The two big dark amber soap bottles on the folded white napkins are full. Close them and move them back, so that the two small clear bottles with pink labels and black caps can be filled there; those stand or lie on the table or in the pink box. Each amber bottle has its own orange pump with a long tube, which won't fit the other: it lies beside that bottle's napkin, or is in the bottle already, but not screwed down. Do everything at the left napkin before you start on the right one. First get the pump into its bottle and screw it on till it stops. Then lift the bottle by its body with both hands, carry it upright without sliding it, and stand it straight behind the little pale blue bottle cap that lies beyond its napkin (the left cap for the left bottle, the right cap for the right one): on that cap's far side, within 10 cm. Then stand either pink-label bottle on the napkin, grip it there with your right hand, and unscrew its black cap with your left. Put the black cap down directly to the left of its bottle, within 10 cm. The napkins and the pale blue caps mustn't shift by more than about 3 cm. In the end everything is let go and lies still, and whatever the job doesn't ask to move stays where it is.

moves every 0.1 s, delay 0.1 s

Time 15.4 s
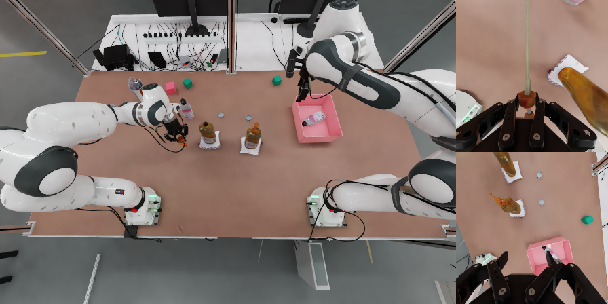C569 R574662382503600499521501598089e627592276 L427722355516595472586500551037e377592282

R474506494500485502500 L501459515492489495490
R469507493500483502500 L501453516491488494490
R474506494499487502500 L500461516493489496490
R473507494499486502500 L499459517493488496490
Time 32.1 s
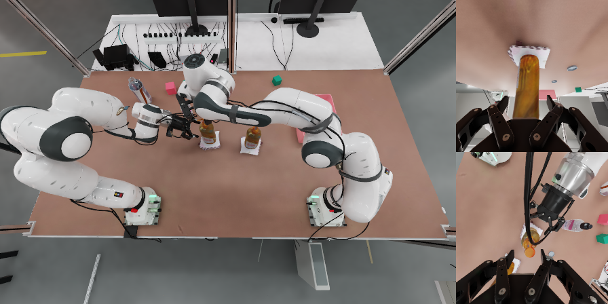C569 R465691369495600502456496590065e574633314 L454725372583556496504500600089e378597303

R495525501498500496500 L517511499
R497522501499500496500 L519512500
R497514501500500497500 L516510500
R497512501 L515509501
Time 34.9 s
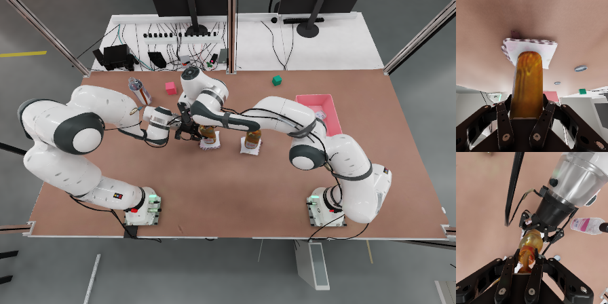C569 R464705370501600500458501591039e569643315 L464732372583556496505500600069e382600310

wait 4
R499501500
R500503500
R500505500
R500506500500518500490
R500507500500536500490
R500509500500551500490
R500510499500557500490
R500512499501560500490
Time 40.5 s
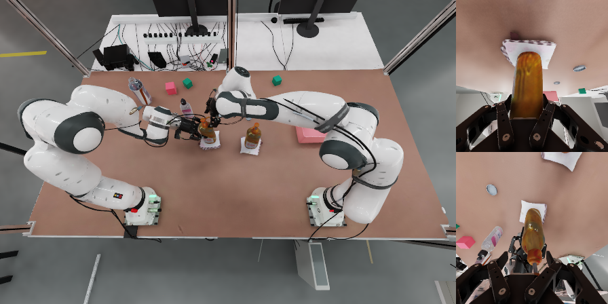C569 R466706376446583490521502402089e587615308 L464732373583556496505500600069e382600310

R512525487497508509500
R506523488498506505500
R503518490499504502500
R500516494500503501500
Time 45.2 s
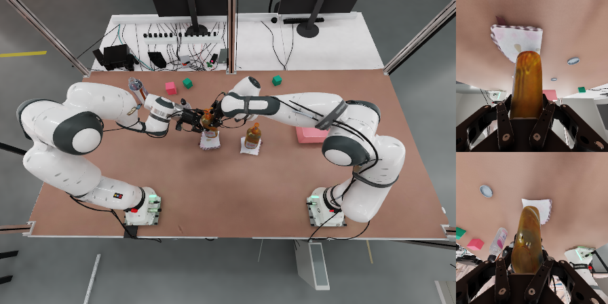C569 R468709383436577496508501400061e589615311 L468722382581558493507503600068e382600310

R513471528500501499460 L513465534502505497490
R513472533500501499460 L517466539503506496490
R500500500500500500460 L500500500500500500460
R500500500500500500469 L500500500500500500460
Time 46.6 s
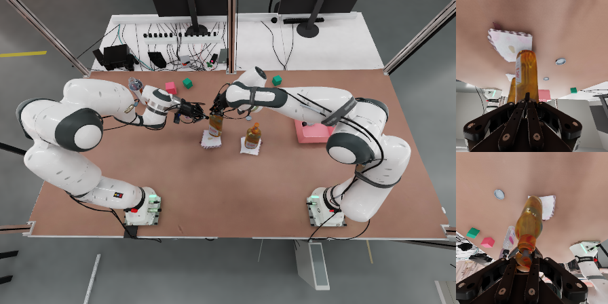C569 R471702389435576498504501400025e592613311 L465719390580559495503504600000e381601311

R499500497 L499472495503505498540
R496501494502498497490 L495469495503505498540
R493501493503498495490 L490466496503504498540
R490502490505499493490 L486465498503503498540
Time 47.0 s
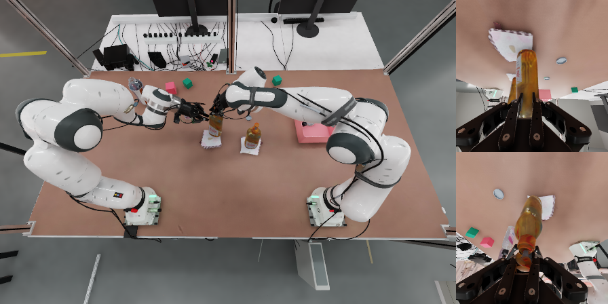C569 R470702388436576498505501400025e591613310 L465718390581559494504504600036e380600311

R487503490505500492490 L482465498503503498540
R490503495505501494490 L485468497503503499540
R491503498505502494490 L488471496502503499528
R493504502505502494490 L491473495502503499516
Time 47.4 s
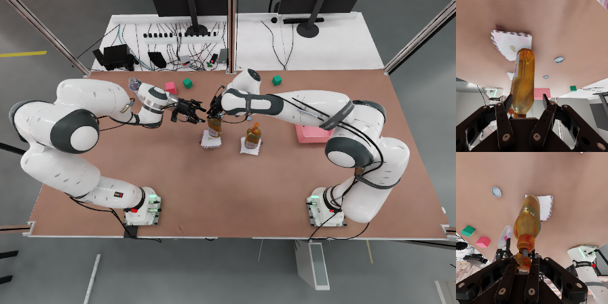C569 R467703383440580499507504400025e589613308 L462715391581559494504504600084e379599309

R493504504505502494490 L493474495502504499500
R492504504505502495490 L493475496503504499500
R492505504505502495490 L494475497503503499500
R492505506505502495490 L494476497503503498500
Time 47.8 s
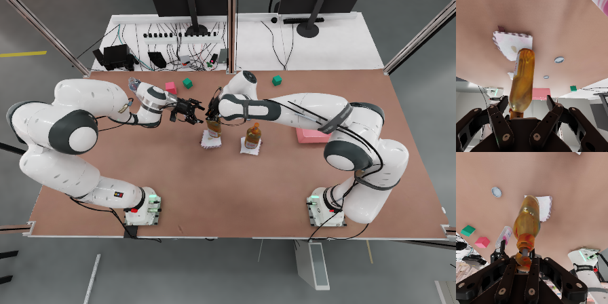C569 R465703381443582501508507401025e588613306 L461714390581559494505504600088e379599308

R493505507505502496490 L495476497503503498500
R493505508504502496490 L495476497503503498500
R494505508504502497490 L495476497503503499500
R494505509504502497490 L495478497503503499500
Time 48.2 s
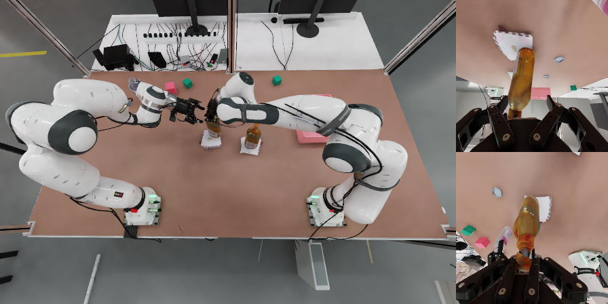C569 R464703380445584503508508401025e587614305 L461712390581558493506503600088e378598307

R495505509503502498490 L496484497
R496505510503502498490 L498492497
R496505510503502498490
R496505510503502498490 L501503500
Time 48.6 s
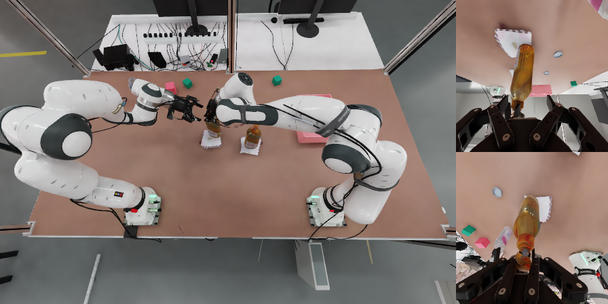C569 R464703380446584503508508401025e586614305 L459707389581558494507501600088e377597303

R496505510503502498490 L502504502
R496504509503501499490 L502503503
R498504508 L502503503
R499503507 L502503503
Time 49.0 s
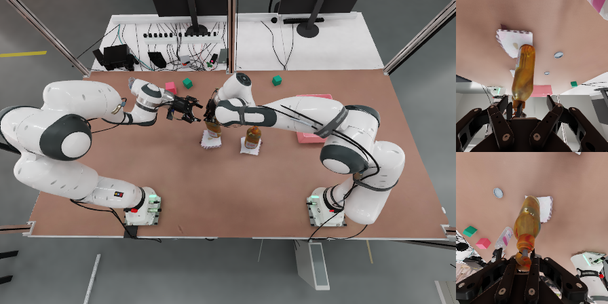C569 R463704381447585505506509401025e585614305 L459708389581558493507501600088e377597303

R500502507 L502503503
R500502506 L502503503
R500502506 L502503503
R500502506 L502502503
R500502506 L502501503
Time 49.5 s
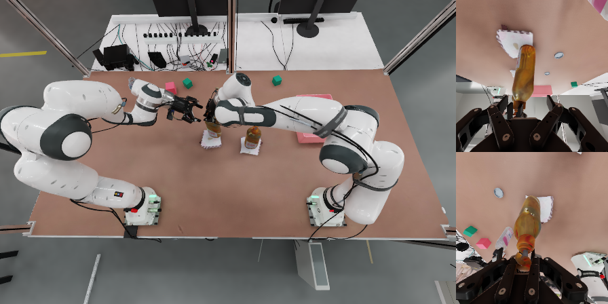C569 R463704381447585505506510401025e585615305 L459708389581558493507502600088e377597304

R500502506 L502500503
R500502506 L502500502
R500502506
R500502505
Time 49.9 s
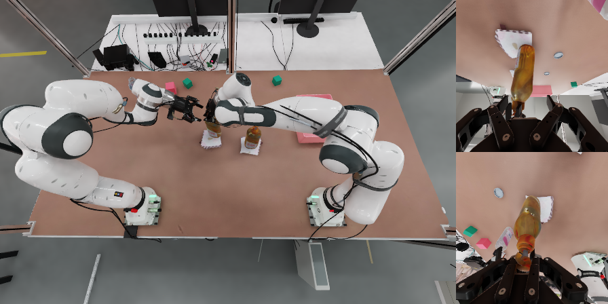C569 R463704381447585505506510401025e585615305 L460708390581558493507502600088e377597304

R500502505
R500502505
R500502505502500500540 L499504497
R500502505502500500540 L497508495500500499500
R500502505502500500540 L495518490500500498500
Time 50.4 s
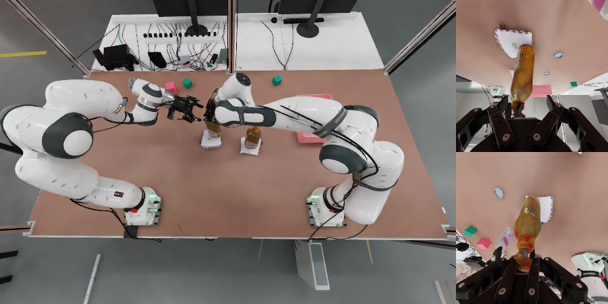C569 R463704381447585505506510401035e585615305 L460709390581558493507502600088e378597305

R499500504501500500539 L492526485501500496500
R502491501501500500527 L495533484501500495500
R505484500500500500515 L497535486502499493500
R512474498500499500500 L505534491502499493500
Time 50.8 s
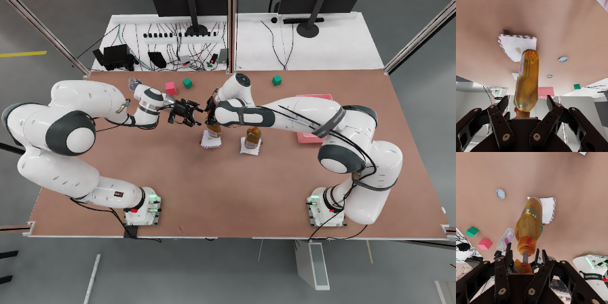C569 R463704383447585507506512401074e585615305 L459717385582556491509503600088e378599308

R519466496499499499500 L511532495503499493500
R519468493 L511522499503499494500
R520466491499496496500 L512515501503499495500
R520467489499493493500 L512509505503498496500
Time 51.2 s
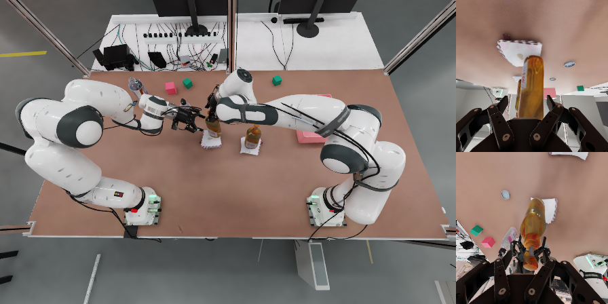C569 R466699385448585507508513401075e586613305 L461726382584553490510503599088e379602314

R516474489499494494500 L509504506503498496500
R512476491499491491500 L506501505503498497500
R508479493500488488500 L503500504503498498500
R506479495502486485500 L502499504503498498500
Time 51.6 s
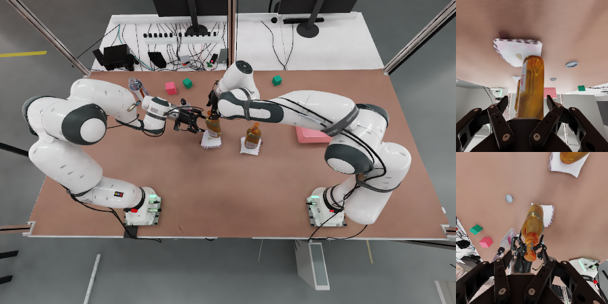C569 R470694383457590503518512402075e587612304 L463727383585552490510503599088e380603317

R501479499504484484500 L502499504503498498500
R498482501505484483500 L502499503503498498500
R495485502505484484500 L501500502502498499500
R494489503504487489500
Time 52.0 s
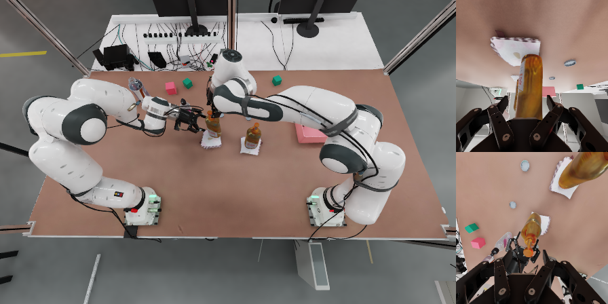C569 R472689382474596502534512407075e584616305 L464727384586550492508501600088e380603317

R494489504505486489500 L499502499
R497488504506485488500 L499502498
R499487503505487490500 L499501498
R498486502504488492500 L499501498
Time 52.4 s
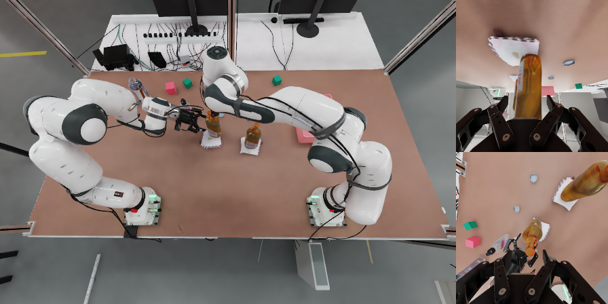C569 R471688383485599506546512412075e579622307 L464727384586550493508501600088e380603317

R499487501504489493500
R500488501502491495500
R500490501501494497500
R501491500500496499500
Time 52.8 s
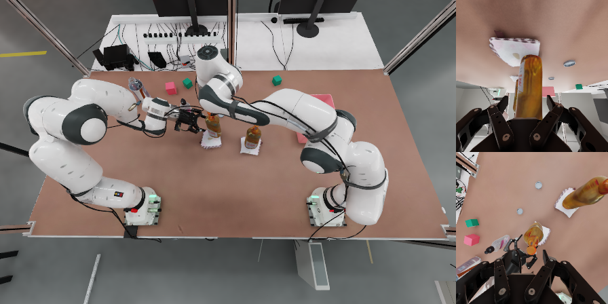C569 R470687383490599508552512416075e576626308 L464728384586551493508501600088e380603317

R502492500499496500500
R503491499499496500500
R503491499499497500500
R503492498
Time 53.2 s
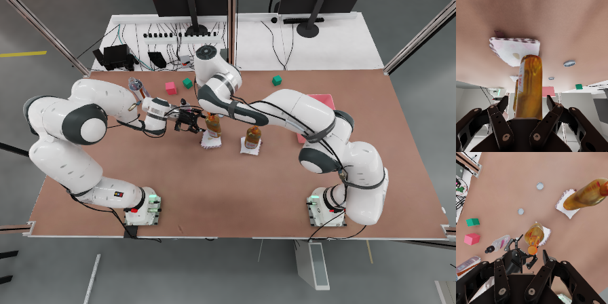C569 R470687384491599509554512417075e575627309 L464728384586551493508501600088e380603317

R502494498
R501497498
R501499498
hold
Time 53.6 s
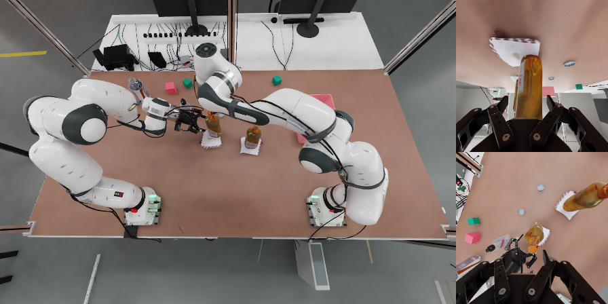C569 R470685384491599509555512417075e575627309 L464728384586551493508501600088e380603317

hold
R500500498
R500500497
R500500497
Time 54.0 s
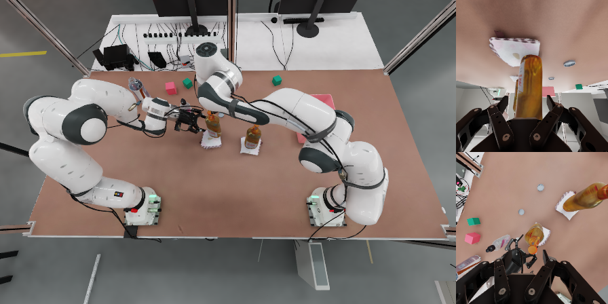C569 R470685384491599508555512417075e575627309 L464728384586551493508501600088e380603317

R500500497
R500500498
hold
hold
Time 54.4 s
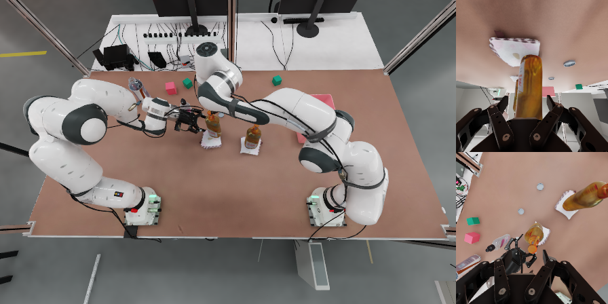C569 R470685384490599507555511417075e575627309 L464727384586550493508501600088e380603317

hold
hold
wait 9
R501505499499502498500
R502511498497504497500
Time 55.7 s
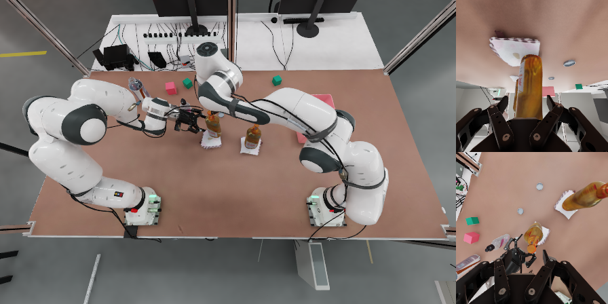C569 R471685383491599507555511417075e575626309 L464727384586551493508501600088e380603317

R502523497496506495500 L504501501
R500532498495508494500 L508503501501500499500
R496530501496507495500 L508504501
R493531504497505496500 L513508501
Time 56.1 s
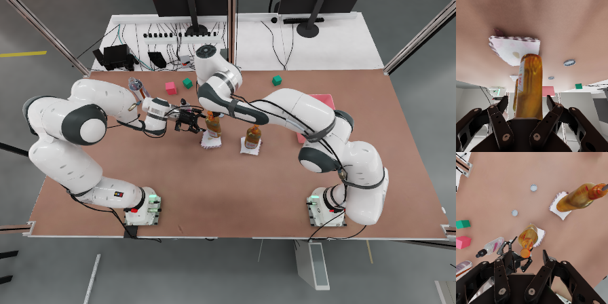C569 R474691381497600502552503415075e575628310 L465727384586550494507500600088e380603316

R490528506499504498500 L516511502
R490526506499504498500 L518514502
R491518505500504499500 L515514503
R491515504500503500500e491519506 L514516504
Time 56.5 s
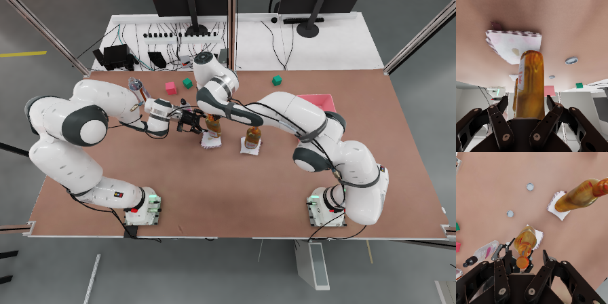C569 R474699381500600500552500414075e572632311 L468727382586550494507500600088e381603316

R491513504500503500500 L513516506
R492512504501503500500 L514516508
R492513505501503500500 L514516509
R492514505501503500500 L515516508
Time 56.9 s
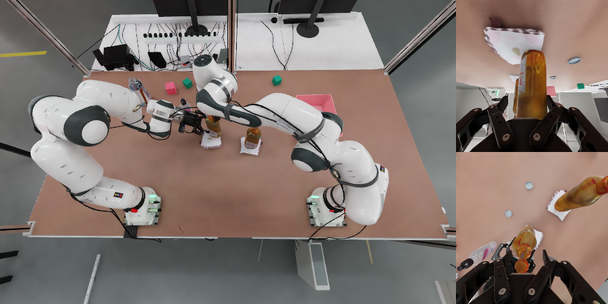C569 R474701381501600499551498414075e572634312 L470729382586551494507500600088e382604317

R492514505501503501500 L516516508
R491512506501503501500 L514515507
R491511506502503501500 L512514507
R491509506502503501500 L510513507
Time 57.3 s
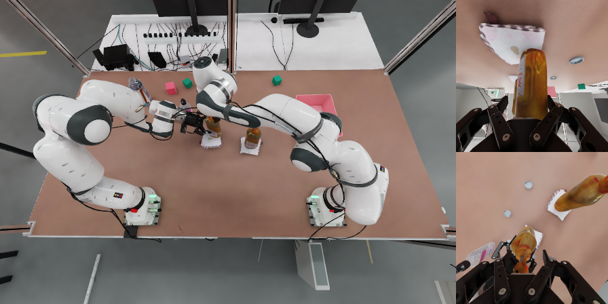C569 R474703381501600498551498414075e571635312 L472730382586551494507500600088e383605318

R491508506502503501500 L509512507
R492507506502503501500 L508512507
R492507506502503501500 L508511507
R492506506502503501500 L507511507
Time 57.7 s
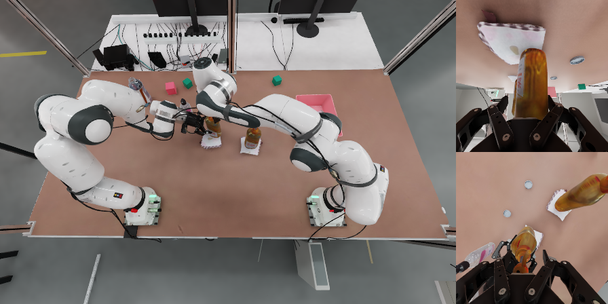C569 R474704381501600498551498414075e571635312 L473731382586550494507500600088e384606320

R492506506502503501460 L506511507500501499460
R492506505502502501460 L504509506500501499460
R493504504501501501460 L502505504500501500460
R495501503501501500460 L500501501499501500460
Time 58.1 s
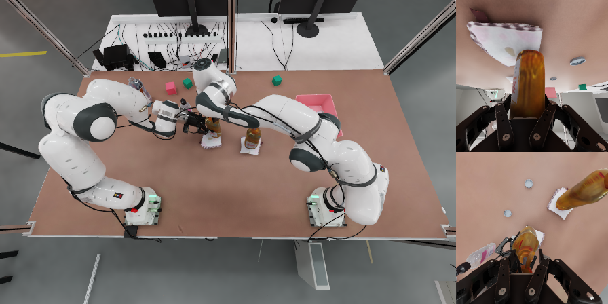C569 R472705382500600499550499413042e571636312 L475733384587549493508500600072e384608322

R497499502501501500460 L498501500500500501460
R498499501501500500463 L498501500499500501460
R499499501501500500463
R499499501501500500463
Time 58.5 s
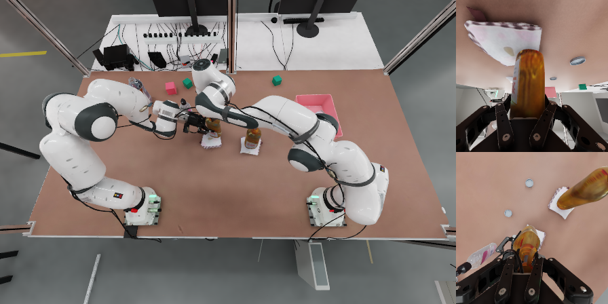C569 R472705382501600499549499413038e570638313 L475733384587549494508499600072e385608323

hold
hold
hold
hold
hold
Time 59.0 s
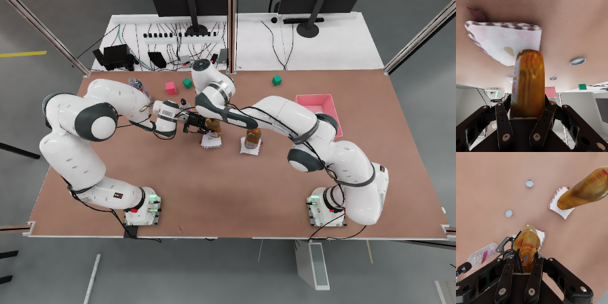C569 R472705382501600500549500413038e570638312 L475733384587549494508499600072e385608323

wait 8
R500501500
R500502500500509501490
R500504500500518501490
R500506500500525501490
R500507500500529501490 L499501499
R500500500500500500490 L499501498
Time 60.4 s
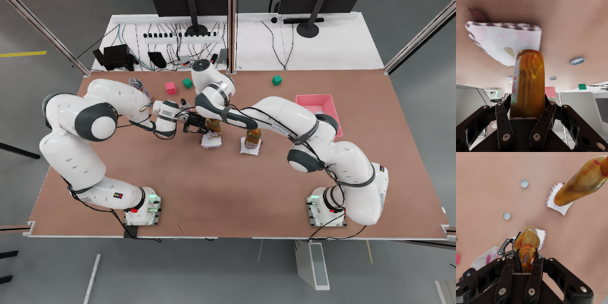C569 R471705382500600501532501405039e570638312 L475733384587549494508499600072e385608323

R500500500500500500490 L499501498
L499501498
L499501498
L499501498
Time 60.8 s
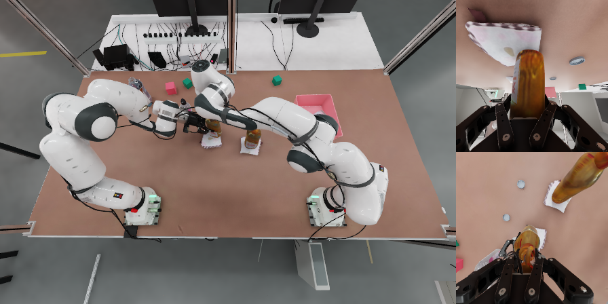C569 R471705382500600501532501405038e569638312 L475733384587549494508499600072e385608323

R501500500500499500540 L499501498
R501500500500499500540 L499501498
R501500500500499500540 L499501498
R503501498499499499540 L499501498
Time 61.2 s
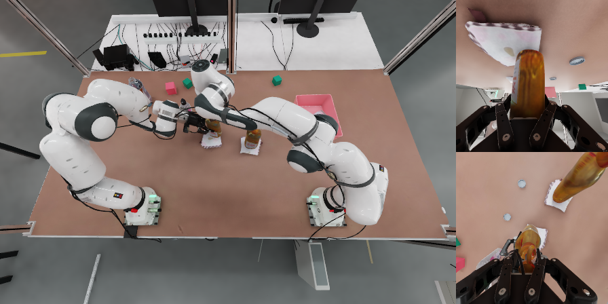C569 R470705383499600502532502405059e569638312 L475733384587549494508499600072e385608323

R505503497498499498530 L499501498
R505504497498499498518 L499501498
R505504497498499498505 L499501498
R504502498 L499501498
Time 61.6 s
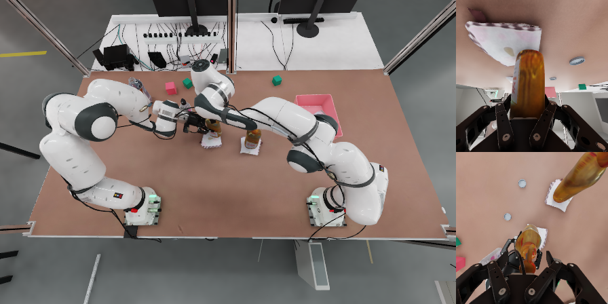C569 R471705383500600502533502406089e569638312 L475733384587549494508499600072e385608323

R503501499 L499501498
L499501498
L499501498
L499501498
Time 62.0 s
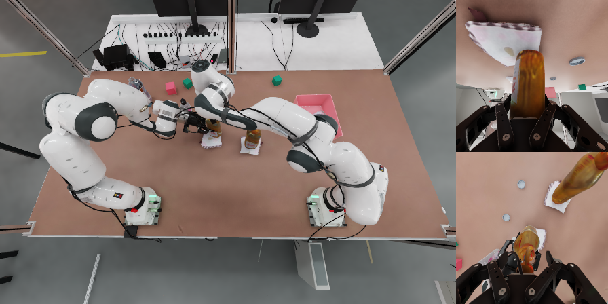C569 R472705382501600501533500406089e569638312 L475733384587550494507500600072e385608323

L499501498
L499501498
R499490499500500502500 L499501498
R500480499 L499501498
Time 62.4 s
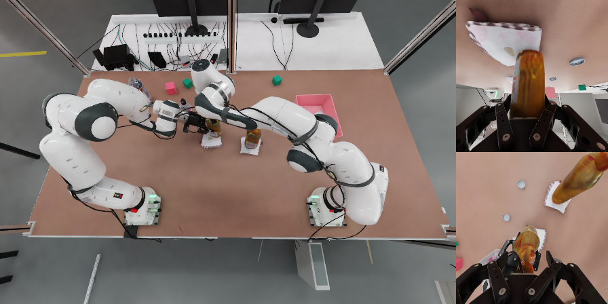C569 R471705382501600501533500406089e570637312 L475733384586550494507500600072e385608323

R504474498500504506500 L499501498
R510471496498507510500 L499501498
R518483493496513514500 L499501498
R528496490495518516500 L499501498
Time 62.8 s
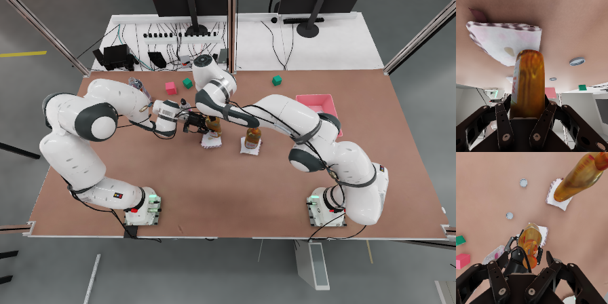C569 R470699385492600502530504405089e573632311 L475733384586550493508500600072e385608323

R534506485494521517500 L499500498
R537512480494522517500 L499500498
R536512478494522517500 L499500498
R533511477495523517500 L499500498
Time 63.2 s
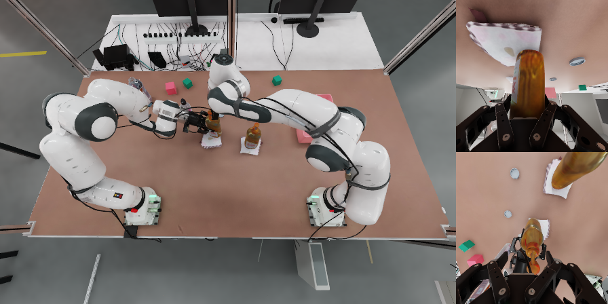C569 R474701385474596501511504401089e581619307 L475733384586550493508500600072e385608323

R527510479497523517500 L499500498
R523510482498523517500 L499500498
R518512485499523517500 L499500498
R514513487500524517500 L499500498
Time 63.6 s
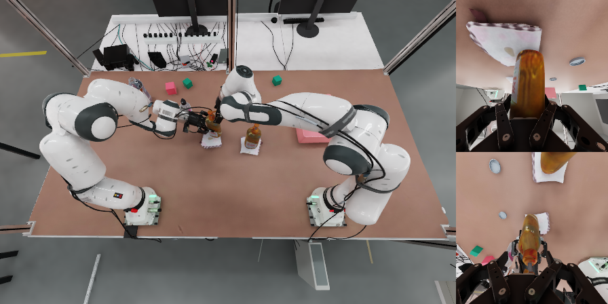C569 R476705384457590507490502401089e588611303 L475733384586550493508500600072e385608323

R511516490501523516500 L499500498
R508518492502523515500 L499500498
R505520495502519511500 L499500498
R503519498502514508500 L499500498
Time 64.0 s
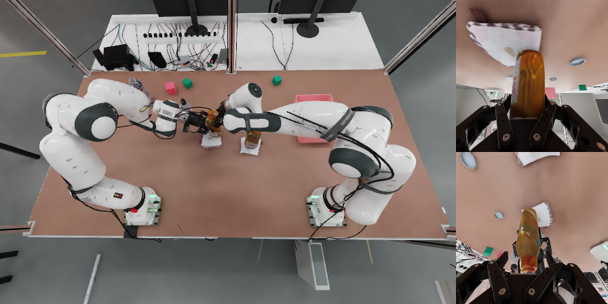C569 R475711382445582519469501405089e588610301 L475733384586550493508500600072e385608323

R503517501501510505500 L499500498
R502516505501507503500 L499500498
R502514506501504501500 L499500498
R501511506501503501500 L499500498
